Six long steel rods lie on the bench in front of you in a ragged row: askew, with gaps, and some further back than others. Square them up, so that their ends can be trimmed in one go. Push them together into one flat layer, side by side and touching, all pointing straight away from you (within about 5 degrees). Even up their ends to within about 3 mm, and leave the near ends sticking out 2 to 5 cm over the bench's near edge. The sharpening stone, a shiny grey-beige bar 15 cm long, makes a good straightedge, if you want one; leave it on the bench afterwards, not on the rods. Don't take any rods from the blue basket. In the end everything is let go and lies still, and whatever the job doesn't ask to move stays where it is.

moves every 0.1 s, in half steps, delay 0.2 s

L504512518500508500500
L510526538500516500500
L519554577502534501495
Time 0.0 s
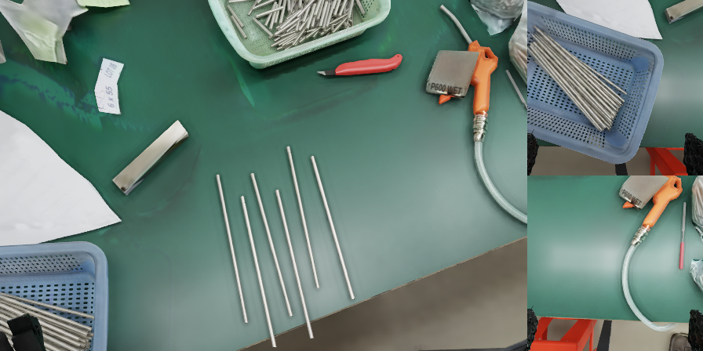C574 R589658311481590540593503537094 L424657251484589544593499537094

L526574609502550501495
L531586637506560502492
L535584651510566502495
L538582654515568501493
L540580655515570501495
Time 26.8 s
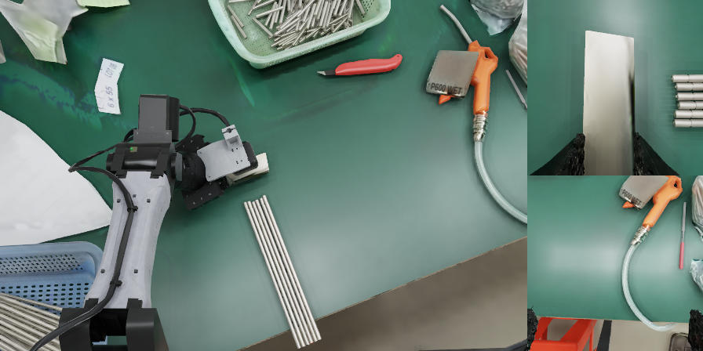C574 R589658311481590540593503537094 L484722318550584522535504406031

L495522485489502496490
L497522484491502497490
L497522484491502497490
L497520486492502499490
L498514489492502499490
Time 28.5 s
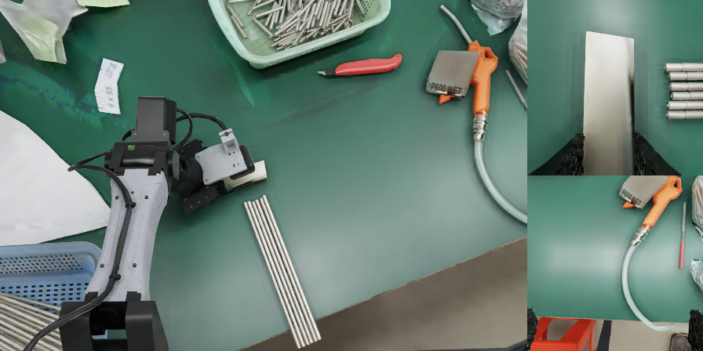C574 R589658311481590540593503537094 L484725316551584517534499406054

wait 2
L497478501
L498458499
L503438491499490504507
L509428480494478504507
L523438455487450508505
L529456438479426511500
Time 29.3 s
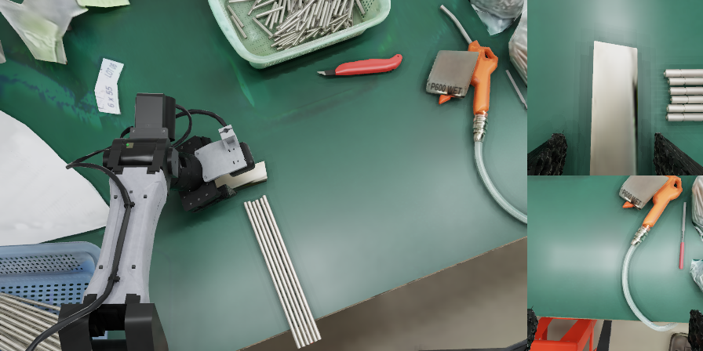C574 R589658311481590540593503537094 L484721317551584519536499407061

L542476432476410515500
L543486452481402517500
L534494459483394517500
L524496462484388520500
L522492461486386521506
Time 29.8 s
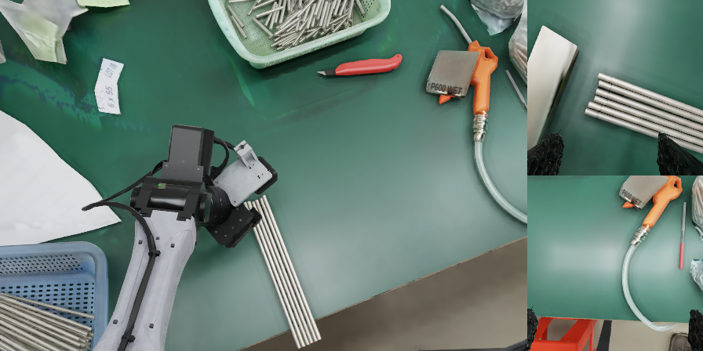C574 R589658311481590540593503537094 L493717300535591521572487432062

L522490457486384521506
L520490452486384521505
L515494442484384522500
L503502439479386522500
L497504444481390523500
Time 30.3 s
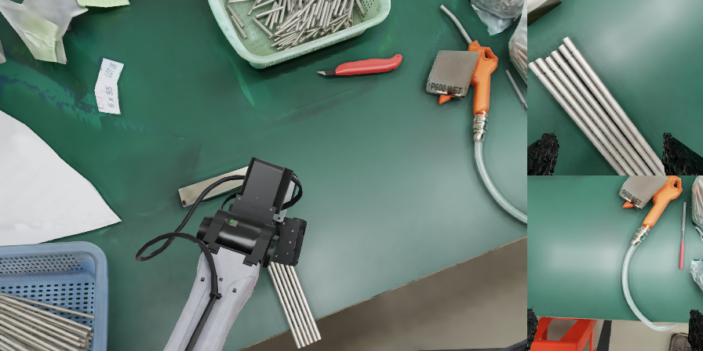C574 R589658311481590540593503537094 L503718290513597522599490486069

L491520461489416519500
L487546470493442519500
L481570476493466519500
L477582481493478519500
L478576490496486516500
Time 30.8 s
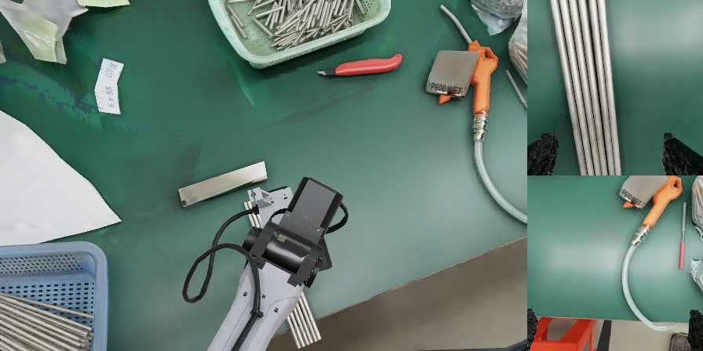C574 R589658311481590540593503537094 L506719283501599516595494530069

L485562501502490513500
L488544504504494512500
L487532506506494513500
L486528503504496512500
L485528501503496514500
